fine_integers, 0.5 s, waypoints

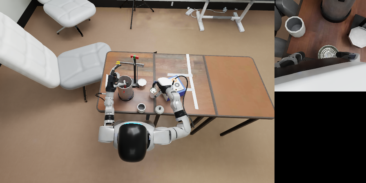R 369 -132 112, -8 55 -83, 98 19 3, 67, tips -20 94 174, -20 175 178, -20 111 95, -39 113 88, -57 125 83. L 389 86 278, 22 -87 43, 82 41 41, 104, tips 4 71 174, 4 198 174, 13 112 98, 34 115 95, 53 125 92. Camera -173 -20 1067, 49 1 -87, 4 -100 0
36889,-13248,11224,-16833,-20515,-5419,6669,-2046,9381,17421,-2038,17502,17801,-1985,11129,9453,-3945,11348,8842,-5737,12495,8337,38949,8642,27830,9028,7237,-7589,10400,358,7102,17392,401,19784,17371,1341,11225,9762,3368,11455,9473,5299,12456,9202

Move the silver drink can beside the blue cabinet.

38882,-14574,11446,-17463,-20790,-5094,7550,-2045,9432,17416,-2041,17450,17798,-1985,11129,9453,-3945,11349,8842,-5736,12496,8334,38956,8659,27828,9025,7239,-7591,10400,352,7102,17393,401,19784,17371,1341,11225,9762,3368,11456,9472,5299,12456,9202
